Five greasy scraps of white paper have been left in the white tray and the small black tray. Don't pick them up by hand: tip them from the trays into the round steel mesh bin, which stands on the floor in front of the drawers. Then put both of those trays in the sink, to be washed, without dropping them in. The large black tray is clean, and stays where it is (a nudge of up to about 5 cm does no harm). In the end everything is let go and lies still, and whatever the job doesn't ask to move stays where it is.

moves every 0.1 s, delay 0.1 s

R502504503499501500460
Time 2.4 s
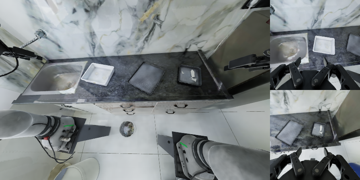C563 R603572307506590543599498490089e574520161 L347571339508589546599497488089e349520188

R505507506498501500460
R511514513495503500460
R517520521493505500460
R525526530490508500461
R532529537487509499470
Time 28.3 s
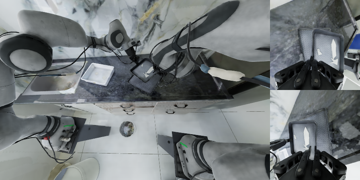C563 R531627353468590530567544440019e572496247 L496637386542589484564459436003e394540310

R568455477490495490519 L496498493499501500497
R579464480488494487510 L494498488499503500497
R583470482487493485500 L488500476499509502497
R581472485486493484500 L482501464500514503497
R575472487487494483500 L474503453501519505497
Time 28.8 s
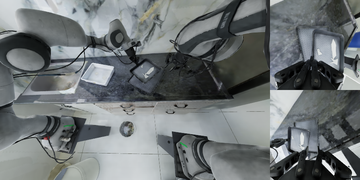C563 R555610346477596517578528444040e578492230 L495637383540590481562458434003e394538309

R571472489488494483500 L467504446502522507497
R562476491490496485500 L461505441503525509497
R554480493491497486500 L458505440503525510497
R541487496493498489500 L456505440504526510497
R532492498495498492500 L456505441505526510497
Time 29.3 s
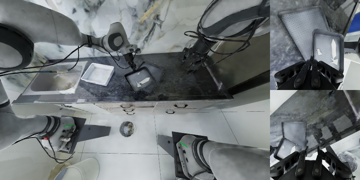C563 R577599342494600504586507449040e579492226 L487639364527592473545463419003e392529304

R521497501496499494500 L456505442506526510497
R515500502497500496500 L456504443507526510497
R512502503498500497500 L456503444508526510497
R511503503499500497500 L457502445509526509497
R511504503499500497500 L460500446510526508497
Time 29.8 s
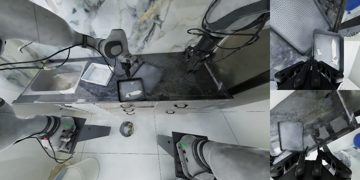C563 R581597341497600501586503450040e579492226 L474641343505596472522472407003e390518295

R510504503 L462500447510526507497
R508504503 L465499448511526506497
R505504503 L466498449512527505497
R503503503 L470498449513527505497
R501502503 L472499449513527504497
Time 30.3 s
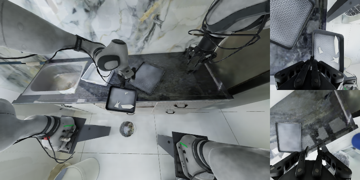C563 R583597341500600500587500450040e580492226 L463642323487598483495482402003e387509283

R500500502 L477502449515527504497
L481506450516526504497
L487514451518524503497
L494521452518522503497
L501532456519519502497
